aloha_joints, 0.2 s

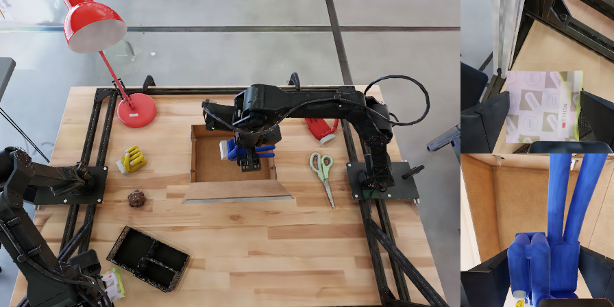R joints -7 120 114 -80 4 168, 59 -41 155, 7 7 -100, -99 -10 -8, 60. L joints -63 105 72 -57 11 91, -302 339 65, -8 19 -98, 90 45 1, 71. Camera -253 8 834, 40 -2 -92, -2 -100 1
[-1.096, 1.833, 1.251, -1.003, 0.197, 1.586, 0.89, -0.115, 2.087, 1.986, -1.388, 0.068, 2.925, 0.76]

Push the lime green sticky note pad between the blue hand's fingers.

[-1.087, 1.816, 1.261, -1.019, 0.208, 1.570, 0.38, -0.092, 2.029, 1.945, -1.357, 0.086, 2.930, 0.25]
